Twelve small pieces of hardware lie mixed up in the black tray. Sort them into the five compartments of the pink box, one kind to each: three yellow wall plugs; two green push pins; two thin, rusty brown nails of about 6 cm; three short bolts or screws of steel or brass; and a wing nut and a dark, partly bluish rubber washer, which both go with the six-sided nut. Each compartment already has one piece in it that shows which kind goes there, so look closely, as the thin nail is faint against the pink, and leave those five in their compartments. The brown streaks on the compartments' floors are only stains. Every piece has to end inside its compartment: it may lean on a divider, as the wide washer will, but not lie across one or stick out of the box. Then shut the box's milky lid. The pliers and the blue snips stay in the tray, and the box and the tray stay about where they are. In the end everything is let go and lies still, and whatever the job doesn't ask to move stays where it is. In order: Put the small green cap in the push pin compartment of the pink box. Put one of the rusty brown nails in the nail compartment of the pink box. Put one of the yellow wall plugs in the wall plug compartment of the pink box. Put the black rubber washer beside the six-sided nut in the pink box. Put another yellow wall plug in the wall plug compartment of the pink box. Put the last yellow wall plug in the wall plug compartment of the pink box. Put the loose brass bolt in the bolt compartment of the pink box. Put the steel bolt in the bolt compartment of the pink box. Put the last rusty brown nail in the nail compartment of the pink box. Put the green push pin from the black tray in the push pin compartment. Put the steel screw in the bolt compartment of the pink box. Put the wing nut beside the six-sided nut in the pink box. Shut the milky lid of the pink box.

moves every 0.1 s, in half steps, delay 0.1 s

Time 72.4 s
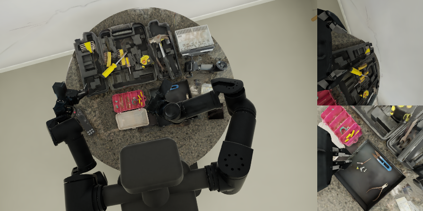C586 R500804267500600500587500450013e577717264 L400784300510559580599499488107e430748182

R516508498500506500500
R514508497499506501500
R516508498499506501500
R516506498499506499500
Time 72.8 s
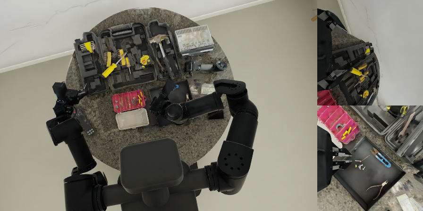C586 R502805267500600500585500447013e579718263 L400784300510559580599499488107e430748182

R508504497
R503502497
hold
hold
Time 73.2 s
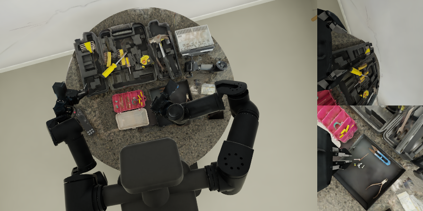C586 R504806267500600500584500445013e580718262 L400784300510559580599499488107e430748182

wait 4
R504514504
R510528510
R507540507
R503546503
R500538497
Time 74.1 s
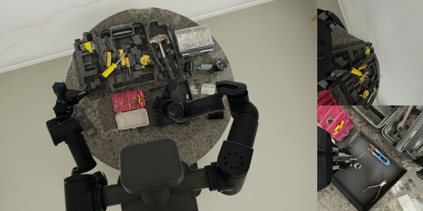C586 R505812269500600500583500445013e579719261 L400784300510559580599499488107e430748182

R501528496
R498516496
R498510496
R497506497500500503486
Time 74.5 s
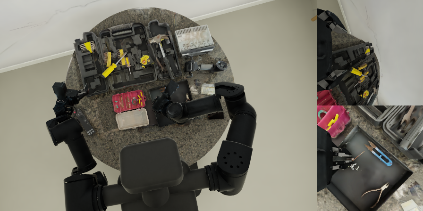C586 R505817268501600500583499445013e578721260 L400784300510559580599499488107e430748182

R499502499500500503486
R499500499500500500494
hold
R493478499
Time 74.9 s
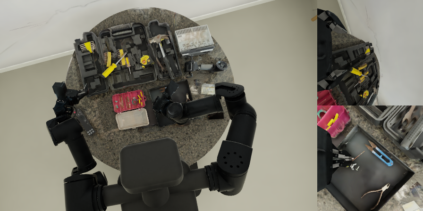C586 R505817268500600500583500445002e578721260 L400784300510559580599499488107e430748182

R492456500
R468430502501494501498e498488511
R446418507501488501498e481486520
R424420505502484504498
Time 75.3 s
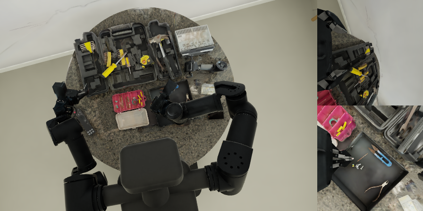C586 R502808267501600499585498447002e577719262 L400784300510559580599499488107e430748182

R417422507503482503498
R446452504501488501498
R476480505
hold
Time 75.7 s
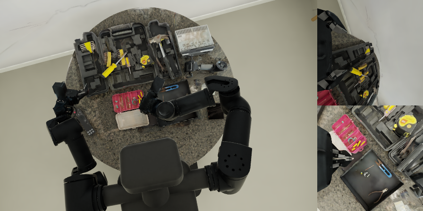C586 R490796268500600499589500455002e570717267 L400784300510559580599499488107e430748182

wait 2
R476500508500488500498
R454502517500474500498
R436500527501466501498
R433500530501464501498
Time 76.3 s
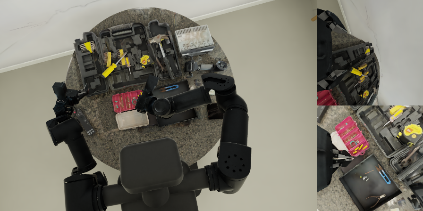C586 R484797269500600499594499467002e565716268 L400784300510559580599499488107e430748182

R430500530503466503498
R430502530503466500498e426472518
R436506527503466500498e424474514
R444508527504470501498
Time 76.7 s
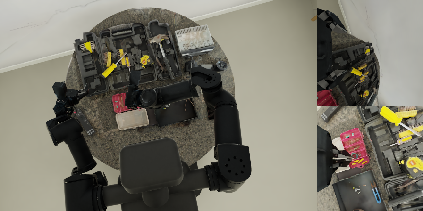C586 R471797274500600499600500492002e552712272 L400784300510559580599499488107e430748182

R460508520503478500498
R472516512500486500498
R482522508500492500498
R489524506
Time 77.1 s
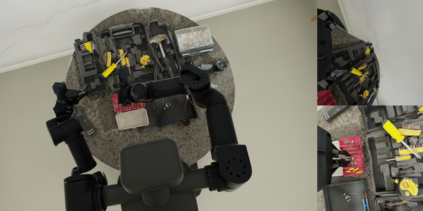C586 R463800278499600500600501506002e542710272 L400784300510559580599499488107e430748182

R490520502500496500498e487520485
R492518500e491520486
R493516496497498500498
R491514497
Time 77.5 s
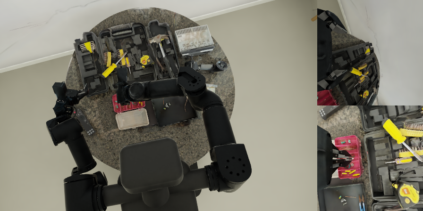C586 R462803279500600500600500509002e539712270 L400784300510559580599499488107e430748182

R492514500500498500498
R493514499
R497508497
R500504497e504512493
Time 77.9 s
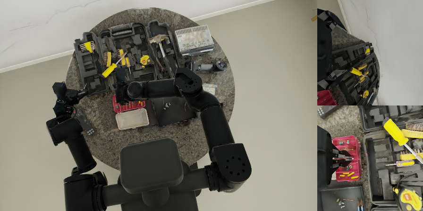C586 R460806279500600500599500510002e536713269 L400784300510559580599499488107e430748182

Re505512494
R500502497
R501502499
hold
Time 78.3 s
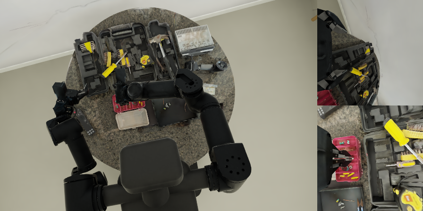C586 R460806279500600500599500510002e536714268 L400784300510559580599499488107e430748182

R501502501500498500514
R500500500500498500507
hold
hold
R518480498
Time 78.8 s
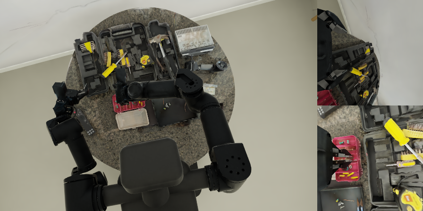C586 R460806279500600500599500511008e537714268 L400784300510559580599499488107e430748182

R535460498
R557464501e577502515
R566478499501502501500e584506507
R575490493
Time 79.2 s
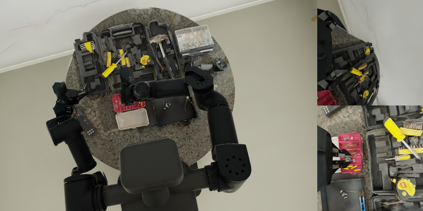C586 R468800278500600501599500511008e547713271 L400784300510559580599499488107e430748182

R547494494
R548498499500504500500
R559502495
R578506496
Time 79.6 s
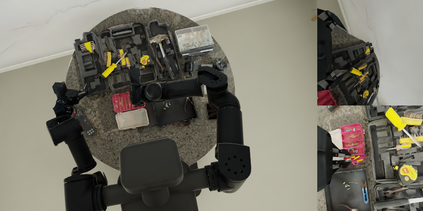C586 R479799277499600501600501509008e559713271 L400784300510559580599499488107e430748182

R549504497
R548508496
R559512493499502501500
R573518492
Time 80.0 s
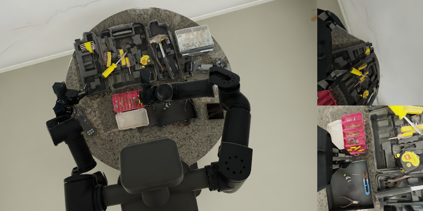C586 R490800277499600501600501509008e569712270 L400784300510559580599499488107e430748182

R549512494
R538512495
R532514495
R535516495
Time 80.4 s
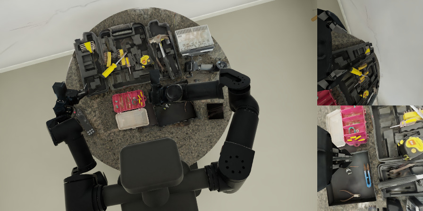C586 R500803276499600500600501507008e578711268 L400784300510559580599499488107e430748182

R528512493
R523510496499502499500
R517508497
R514506497
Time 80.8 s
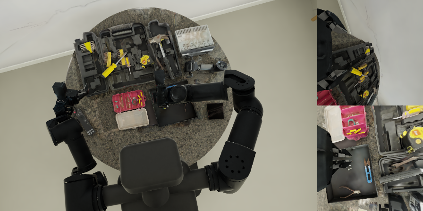C586 R505805276500600500600500507008e581711266 L400784300510559580599499488107e430748182

R517506497
R515508495
R514508497
R508504497
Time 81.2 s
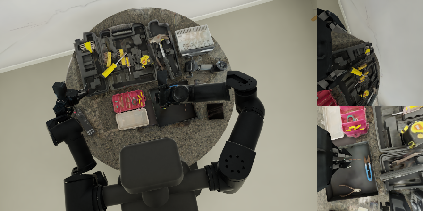C586 R508806276500600500600500506008e583711266 L400784300510559580599499488107e430748182

R504502498
hold
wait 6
R500514506500500500506
R502528513500500500506
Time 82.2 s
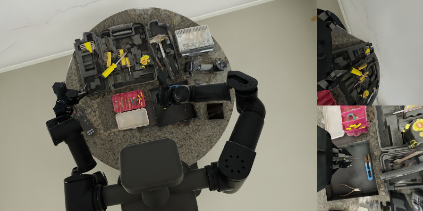C586 R509807276500600500600500507009e583711266 L400784300510559580599499488107e430748182

R502540510
R499544504
R499536499
R500526497
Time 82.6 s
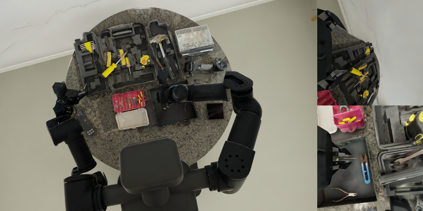C586 R509814277500600500600500506013e580713265 L400784300510559580599499488107e430748182

R499514499
R499508499
R497504500
R497504500
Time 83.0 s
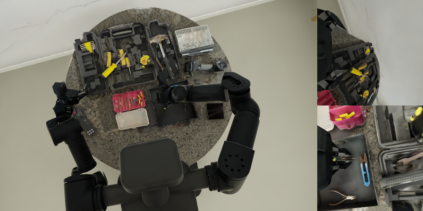C586 R509817277500600500600500506013e579714265 L400784300510559580599499488107e430748182

R499504499500500500486
R499502499500500500486
R499502499500500500493
hold
